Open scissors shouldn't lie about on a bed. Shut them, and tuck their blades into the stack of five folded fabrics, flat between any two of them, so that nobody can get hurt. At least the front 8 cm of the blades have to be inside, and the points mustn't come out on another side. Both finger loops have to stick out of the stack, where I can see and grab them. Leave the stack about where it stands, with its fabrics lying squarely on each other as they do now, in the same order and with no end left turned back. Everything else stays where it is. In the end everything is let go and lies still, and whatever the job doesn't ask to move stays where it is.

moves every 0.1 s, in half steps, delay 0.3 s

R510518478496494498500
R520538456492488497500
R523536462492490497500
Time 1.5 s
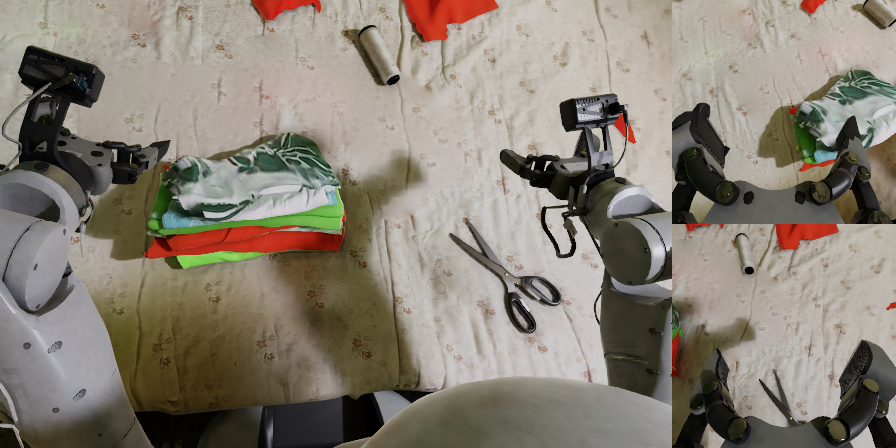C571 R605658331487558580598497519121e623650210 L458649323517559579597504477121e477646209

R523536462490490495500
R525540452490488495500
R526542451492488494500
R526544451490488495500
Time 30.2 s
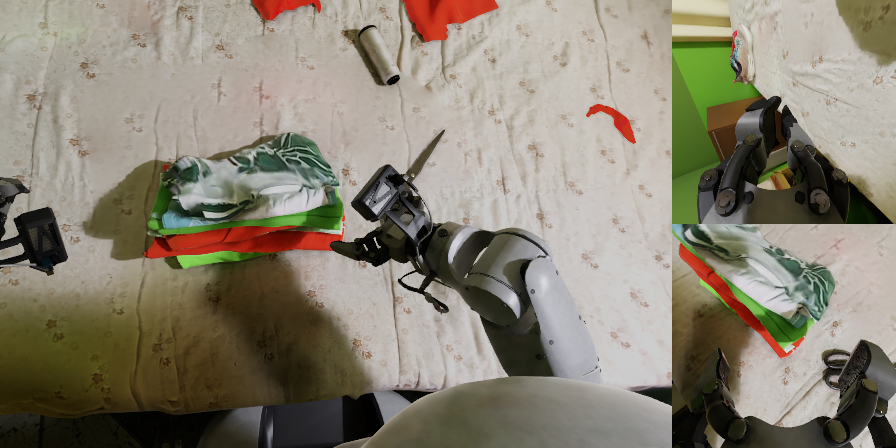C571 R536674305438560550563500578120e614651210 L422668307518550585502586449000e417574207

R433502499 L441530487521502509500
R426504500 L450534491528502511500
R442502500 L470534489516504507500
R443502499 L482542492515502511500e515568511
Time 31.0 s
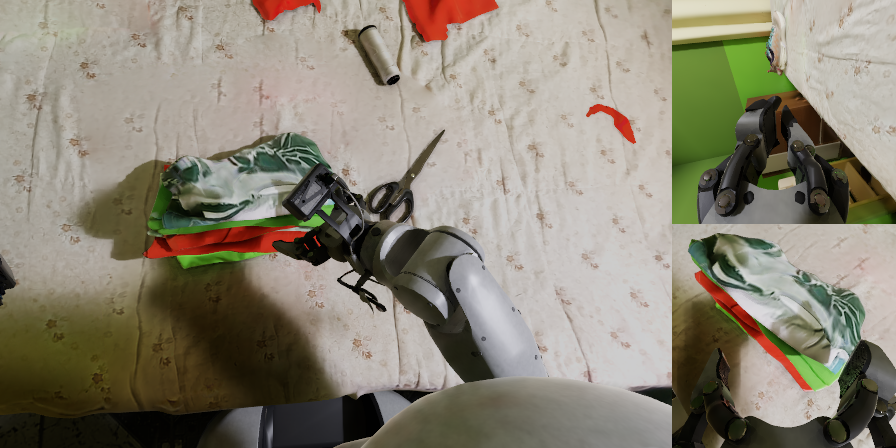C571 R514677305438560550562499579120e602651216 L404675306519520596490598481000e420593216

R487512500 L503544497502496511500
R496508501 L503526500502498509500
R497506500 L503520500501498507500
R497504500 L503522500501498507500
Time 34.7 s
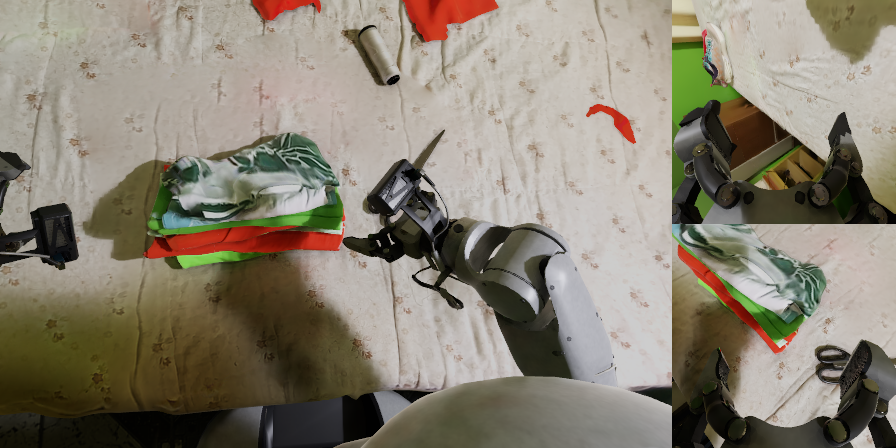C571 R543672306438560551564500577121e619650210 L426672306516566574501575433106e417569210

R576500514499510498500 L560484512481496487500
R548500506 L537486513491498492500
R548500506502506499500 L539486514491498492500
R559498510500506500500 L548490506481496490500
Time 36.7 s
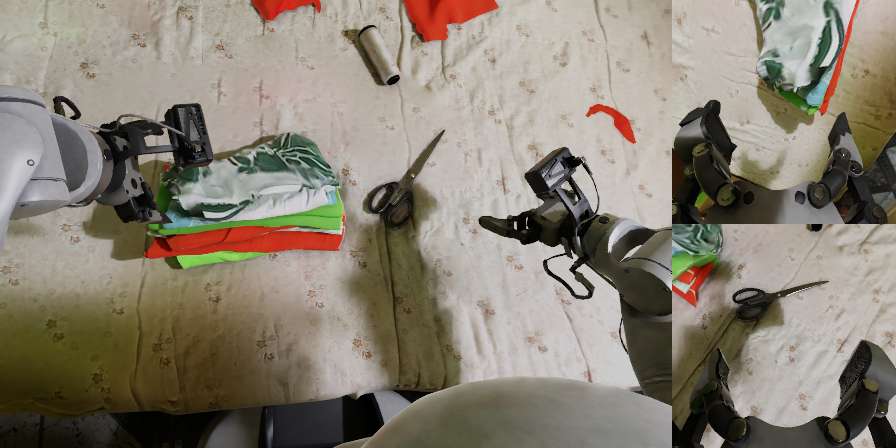C571 R600674315454563562580500560121e639643202 L471663311532590529527520406106e422598220

R576502514499510498500 L577494513492492494500
R546500511499506498500 L549494508496496495500
R535498507500504500500 L549496508496494495500
R539498509500504500500 L560498512495488497500
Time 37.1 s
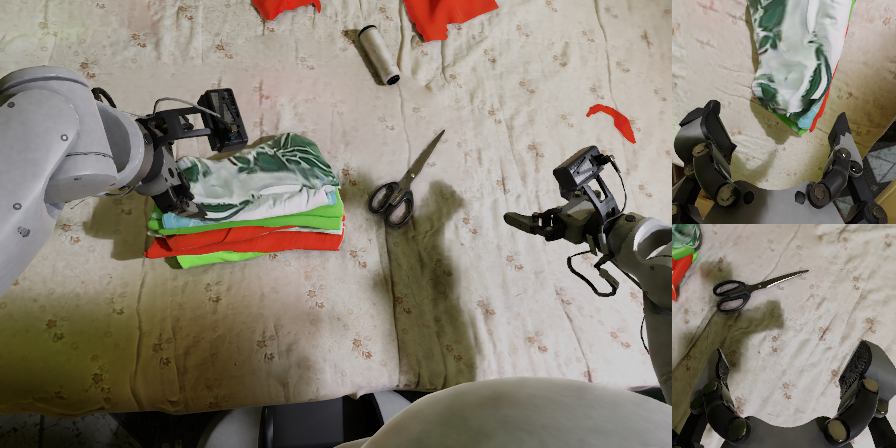C571 R611674317457564564583499556121e642642202 L481662313534591526534514407106e425603227

R552498511499508498500 L580496513496490495500
R533498508 L555496508497494497500
R521498506 L553496510497494497500
R515498505 L563496512495488497500
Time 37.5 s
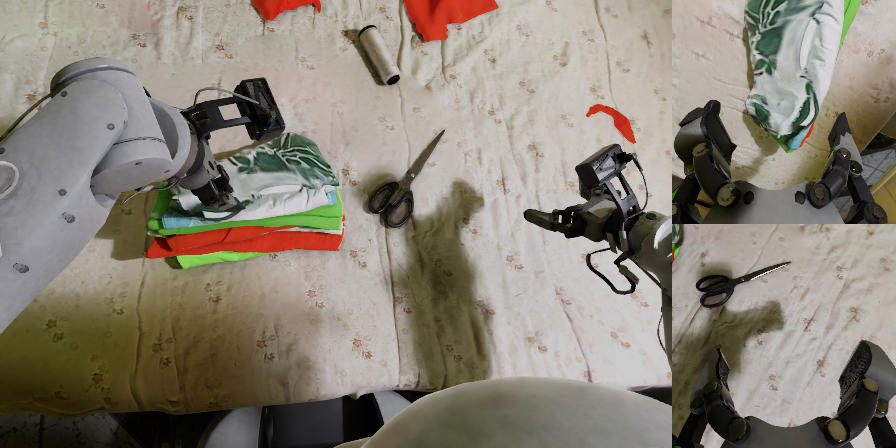C571 R620675318460565565585500553121e644641202 L493662316534591525541509409106e429608233

R518496506503502500500 L577496513496488495500
R511494506 L553498510497494497500e519502531
R505498503 L552500508497494497500e519496534
L559498513497488500500
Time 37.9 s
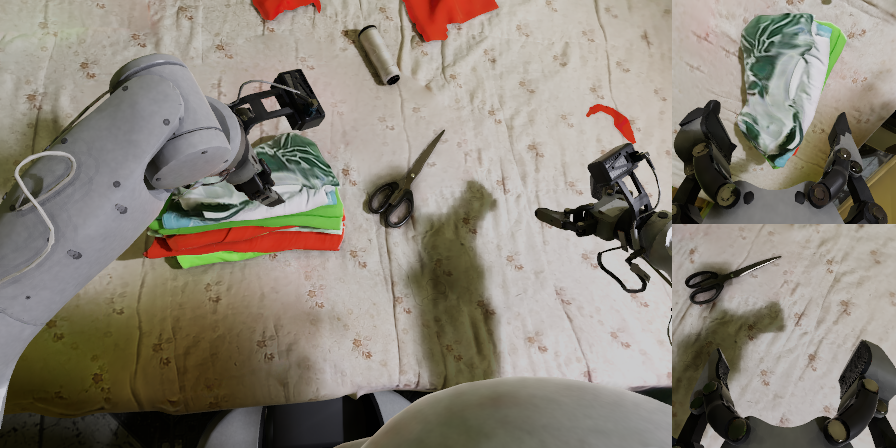C571 R625675319461565565586499552121e646640203 L505661318534591525548506413106e435613240

L574498510496490498500
R500496503 L552498505
R500496503 L549502505499494498500
L560504509498488501500e533494538
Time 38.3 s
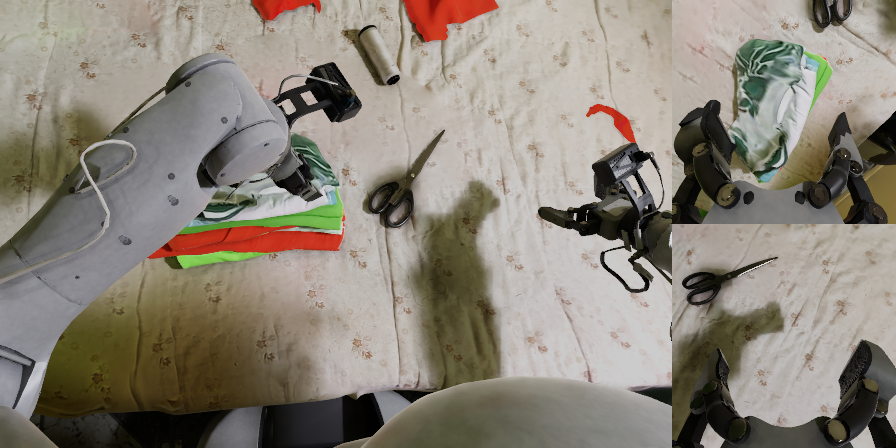C571 R626675319462565566586499551121e646640202 L517661320534591525555503416106e441615247

L579502506497490500500e540492547
L549500505
L548502504500496500500
L559506507500490503500
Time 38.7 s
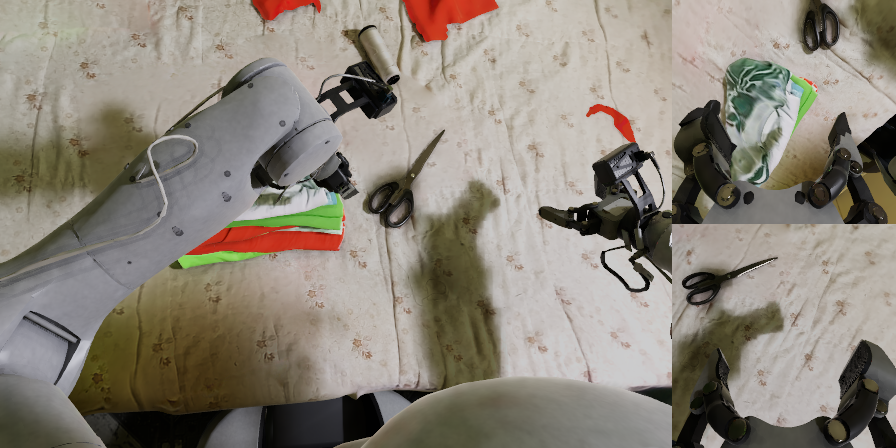C571 R626675320462565566586499551121e646640203 L529662321532591526561501421106e449616253

L578506502498492501500e551492541
L551504501e527482532
L544510505501494502500
L556518507500490503500
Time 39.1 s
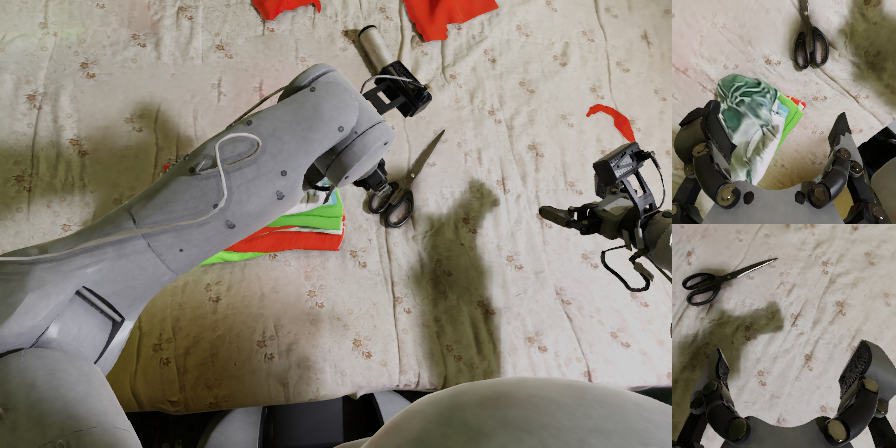C571 R626675320462565566586499551121e646640203 L541663322531591527565501424106e457617259

L564520501498494501500
L551532504498492501500
L544550505497490503500e544500515
L534544500497494503500e531494515
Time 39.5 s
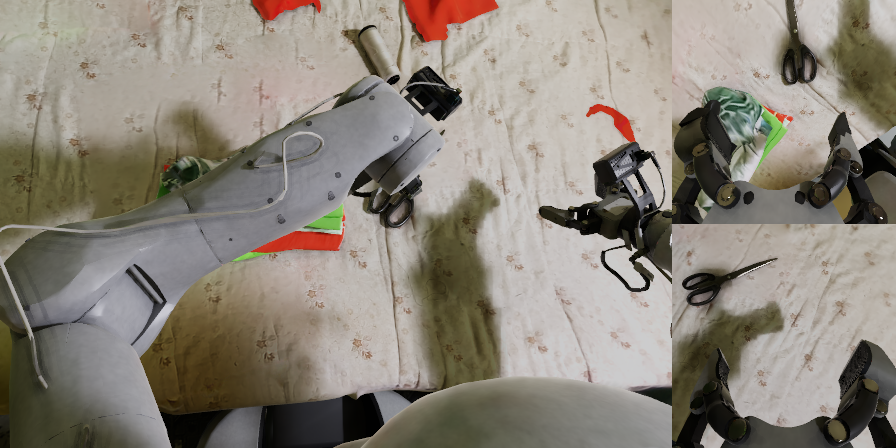C571 R626675320462565566586499551121e646640203 L552665323528592528569501428106e465616264

L521548503498496504500
L516558507500494503500
L516560500497494503500
L516564497497494503500
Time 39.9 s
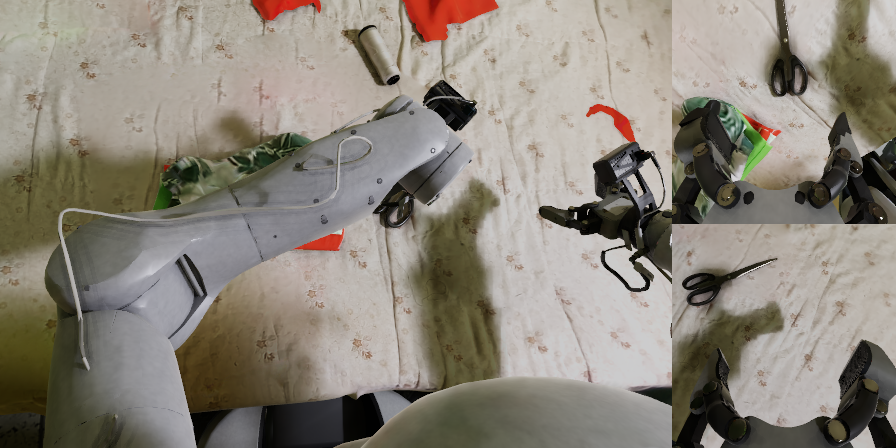C571 R626675320462565566586499551121e646640203 L560674323526592528573500432106e474617266

L515560503498494501500
L513558497497496503500
L507536499
L507530499498498501500
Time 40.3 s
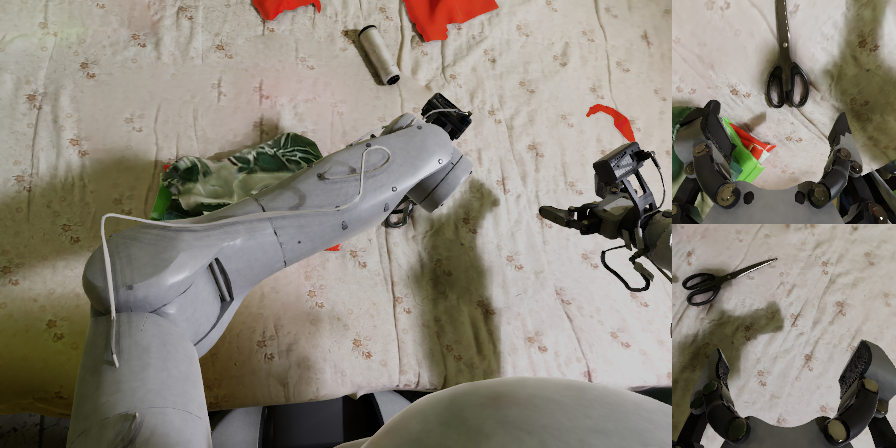C571 R626675320462565566586499551121e646640203 L563685325523593529576501435106e480620266

L507528502
L507528496498498501500
L506522498
L504518499
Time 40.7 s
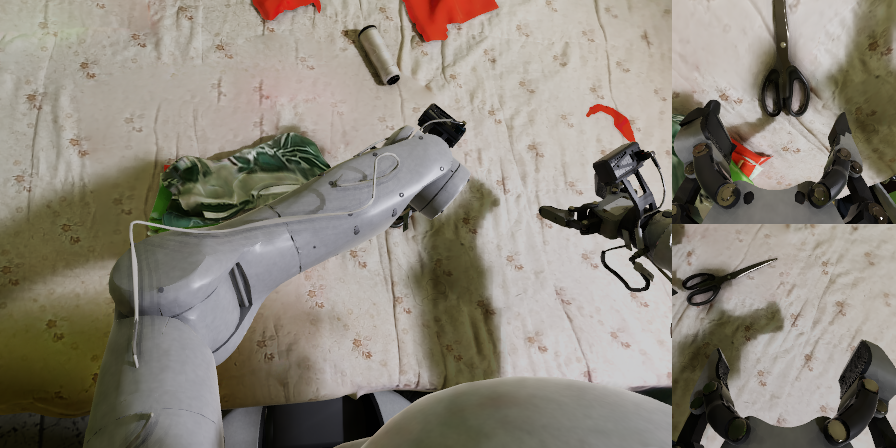C571 R626675320462565566586499551121e646640203 L565693325522593528578501437106e484622265

L503516500
L503516500498498501500
L504516499
L504514499
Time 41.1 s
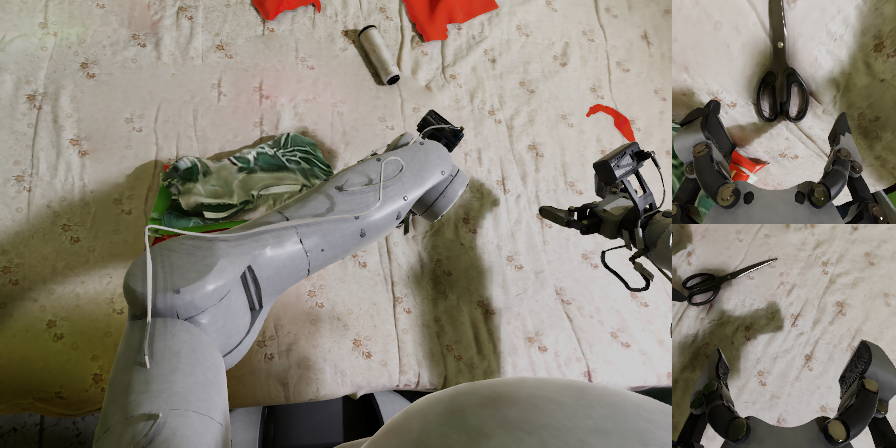C571 R626675320462565566586499551121e646640203 L566697325521594528578501438106e487623264

L503510497
L502506499
hold
hold
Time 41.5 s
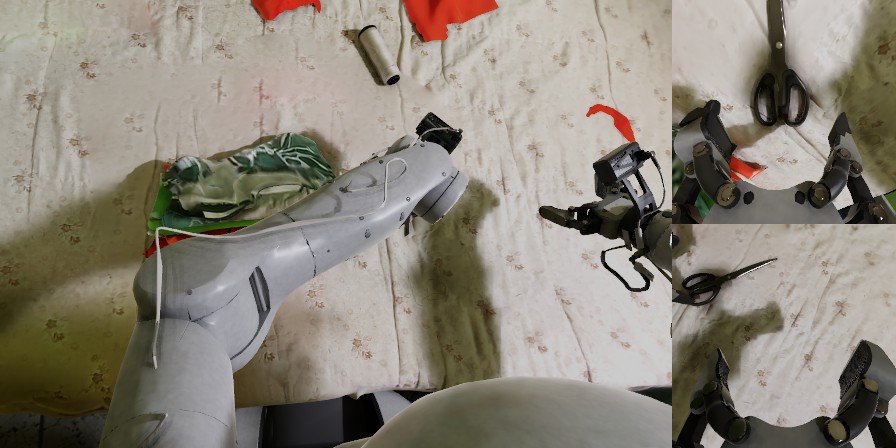C571 R626675320462565566586499551121e646640203 L566699325521594527579501439106e489623264

hold
L499516498494498505500
L497530497488496510500
L497534497486496512500
L497530500488498510500
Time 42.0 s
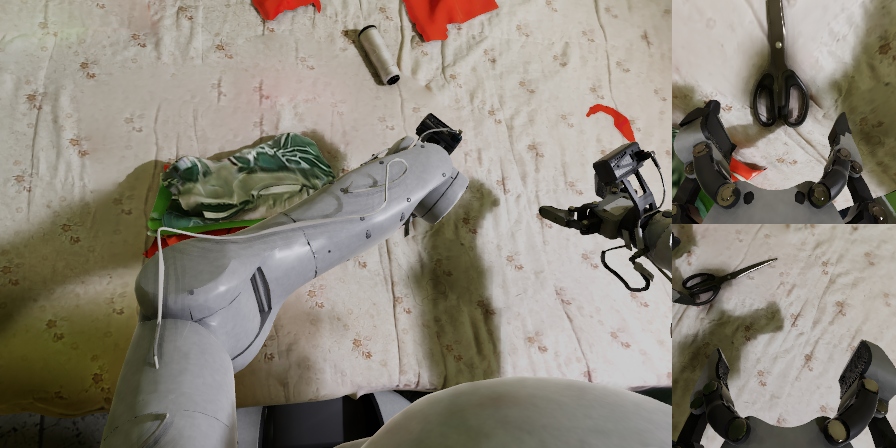C571 R626675320462565566586499551121e646640203 L566700325520594527579501439106e490623264

L496524501491498508500
L496518501494498505500
L497514500495498504500
L498512501495498504500
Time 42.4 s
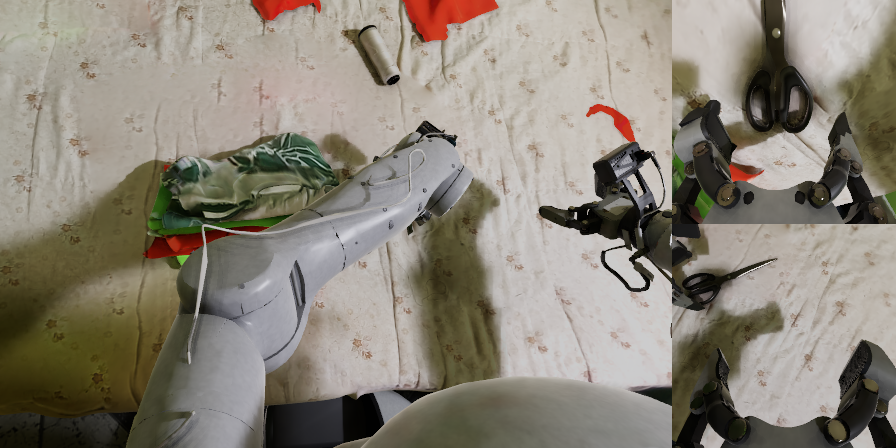C571 R626675320462565566586499551121e646640203 L566707324513597518580501440106e499622264

L500510503
L501510504
L500512503498500501500
L498506501
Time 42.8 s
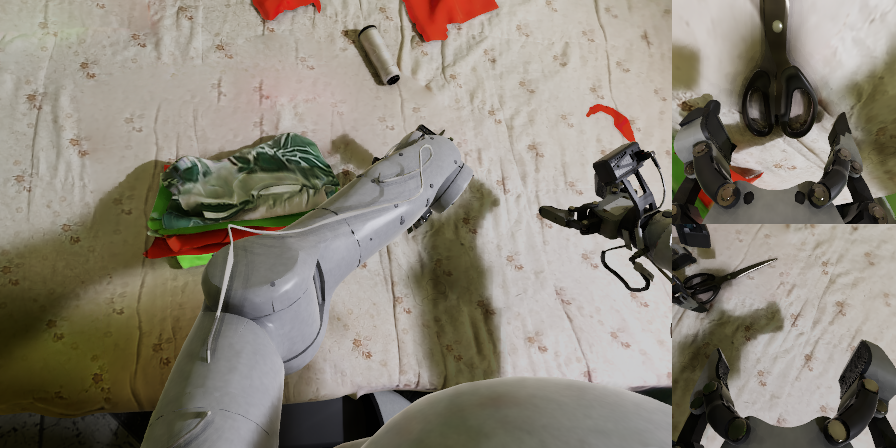C571 R626675320462565566586499551121e646640203 L565711323510598515581501441106e504620264

L500502503
L501502504
hold
hold
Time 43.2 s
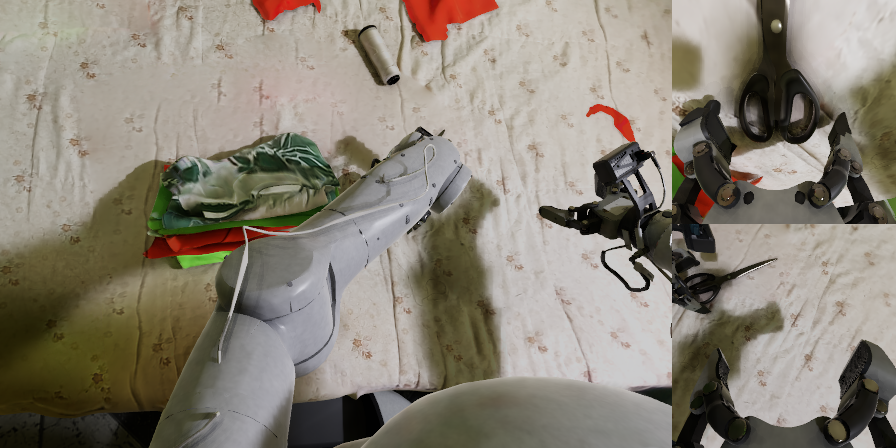C571 R626675320462565566586499551121e646640203 L565713323509599514581501441106e507620264

hold
hold
hold
hold
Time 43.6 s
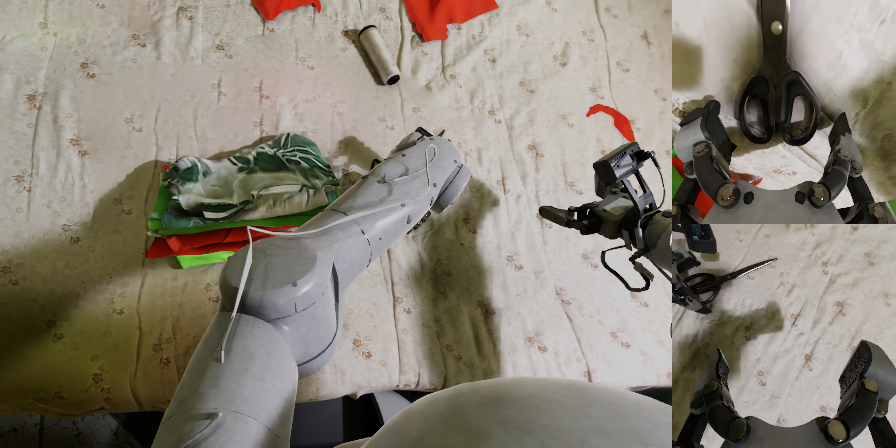C571 R626675320462565566586499551121e646640203 L565713323509599514581501441106e507620264

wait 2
L500500500500500500460
L500500500500500500460
L500502497499500498460
L498504494497498500460
L498504494497498500460
L498504494500500500460
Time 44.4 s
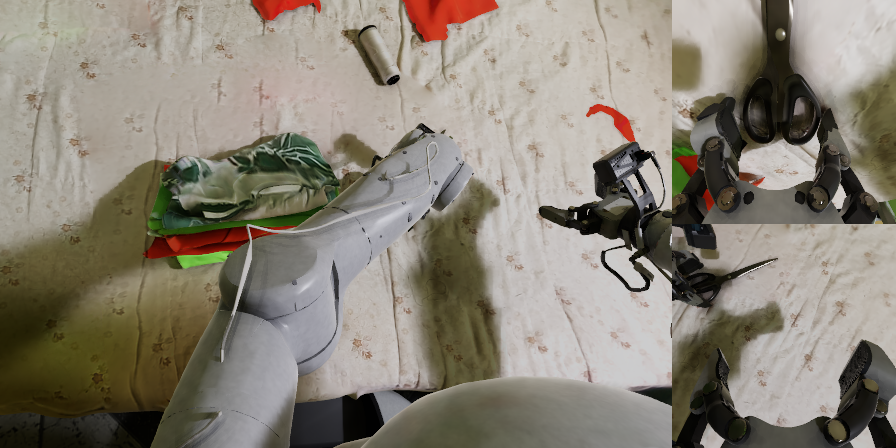C571 R626675320462565566586499551121e646640203 L566712325509598515580501441082e507619264

L498504494
L498504494
L497504497
L497504497
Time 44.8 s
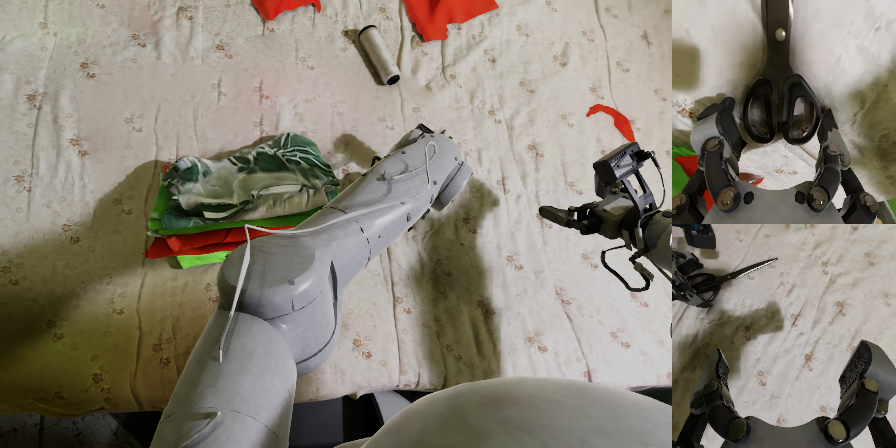C571 R626675320462565566586499551121e646640203 L566712324510598515581501441082e507619264

L497504497
L497504497
L497504497
L497504497
L497500497
L497496497
L497490497
L500484500
L501480502
L503478503
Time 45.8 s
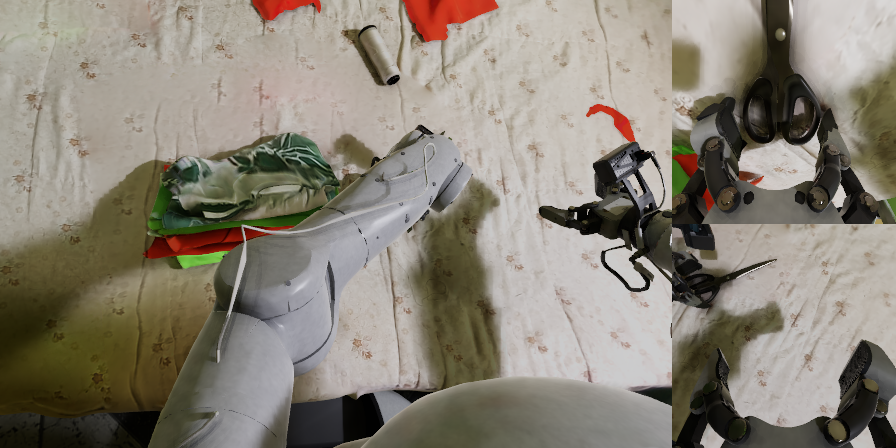C571 R626675320462565566586499551121e646640203 L565712324509599514581501441082e506620264

L502476506
L502474506
L500478506
L500482506
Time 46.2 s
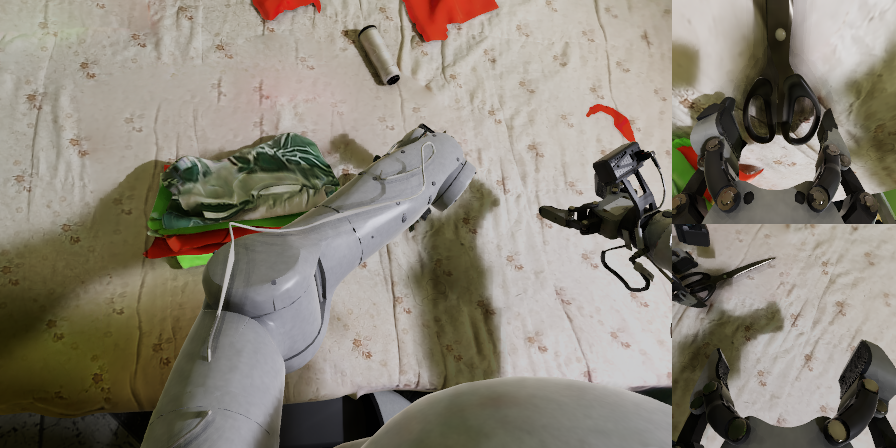C571 R626675320462565566586499551121e646640203 L565709323509599514581501441082e503620265

L501488504
L502492506
L501494504
L501494504
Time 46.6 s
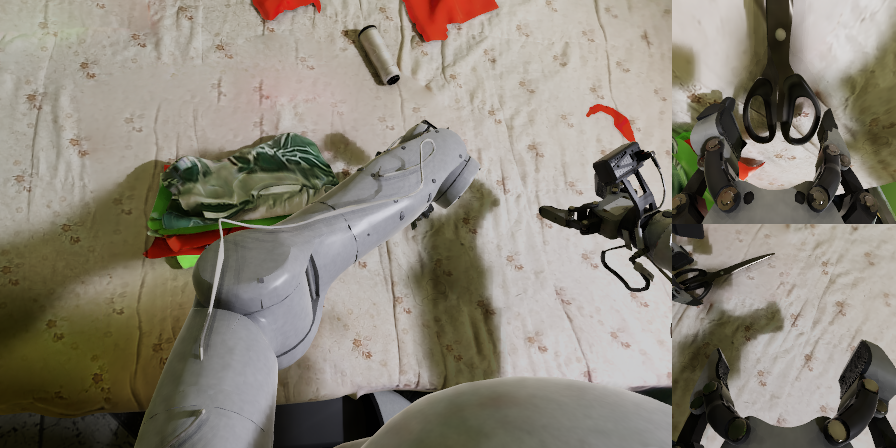C571 R626675320462565566586499551121e646640203 L565706323509599514581501441082e501620265

L501494504
L501494504
L501496504
hold
hold
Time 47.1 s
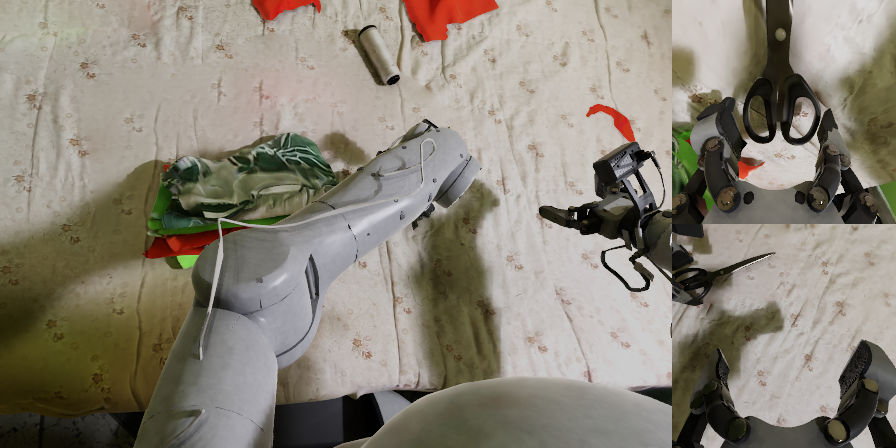C571 R626675320462565566586499551121e646640203 L565706323509599514581501441082e501619265

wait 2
L500500494
L503500485500504500490
L505502475500510500490
L502504469500512500490
L503504463500514500490
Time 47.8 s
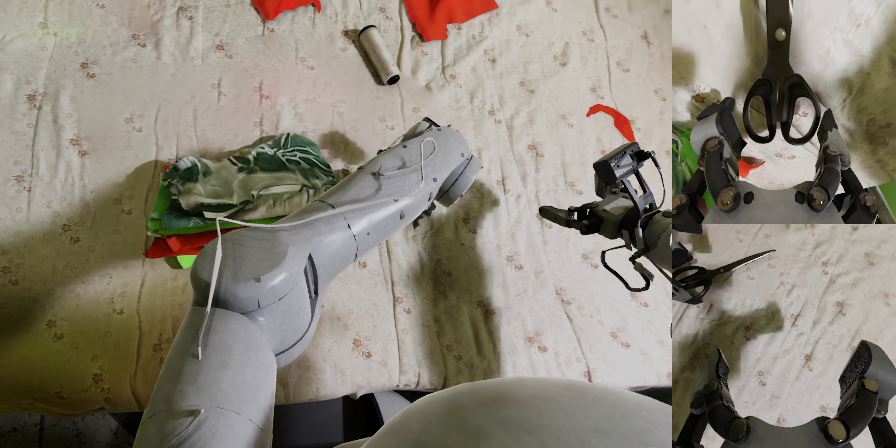C571 R626675320462565566586499551121e646640203 L566705323510598515580501441082e500620265

L503506461500514500490
L504506452500518500490
L500504448498520501490
L496504440497522500490
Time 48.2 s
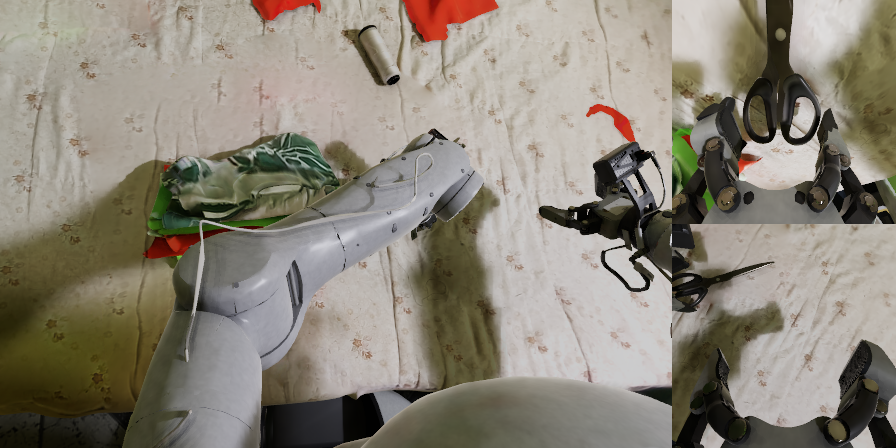C571 R626675320462565566586499551121e646640203 L566704318511598515575501434082e496621265

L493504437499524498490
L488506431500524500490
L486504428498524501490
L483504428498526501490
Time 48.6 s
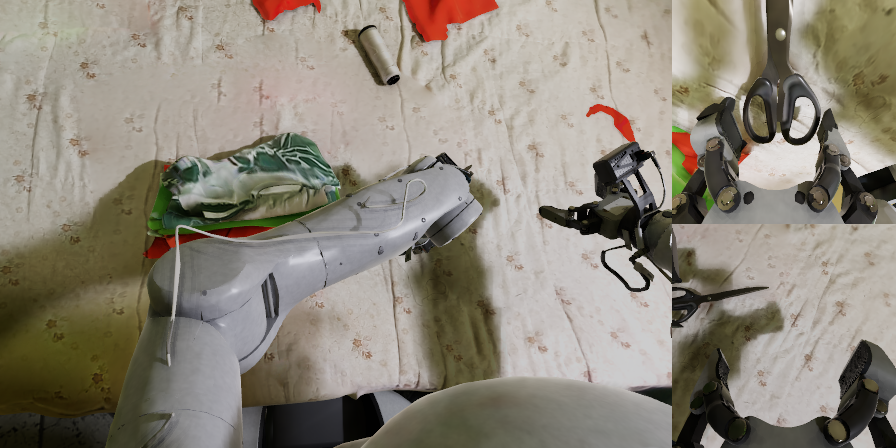C571 R626675320462565566586499551121e646640203 L566704308513598513565501424082e490624263

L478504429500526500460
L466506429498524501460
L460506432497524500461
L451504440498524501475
